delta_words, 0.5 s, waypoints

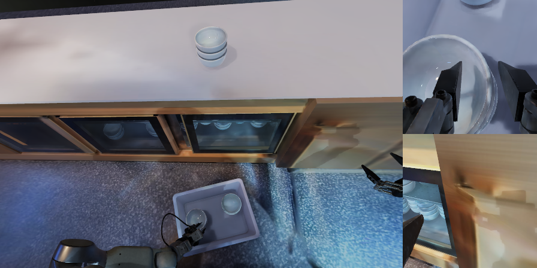R 479 651 244, -33 25 91, 94 0 35, 101. L -107 1208 108, 47 72 52, 52 26 -82, 33. Camera 1329, -8 87 48, 100 9 0

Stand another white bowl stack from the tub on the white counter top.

L right 4 down 27 away 5 tipaway 0 open 1
